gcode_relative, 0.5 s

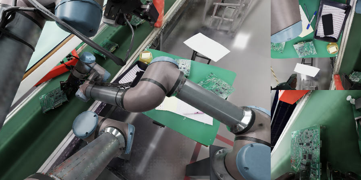R 203 633 32, -48 60 -64, 45 -46 -77, 35. L 341 127 455, 50 -16 -85, 30 95 0, 88. Camera -115 -1 750, 49 23 -84, 24 -96 -12

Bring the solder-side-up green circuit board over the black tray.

T1 G91 G1 X-7.2 Y8.5 Z-5.6 A0.0 B0.0 C0.0 S35.0
T2 G91 G1 X-0.3 Y-0.3 Z0.3
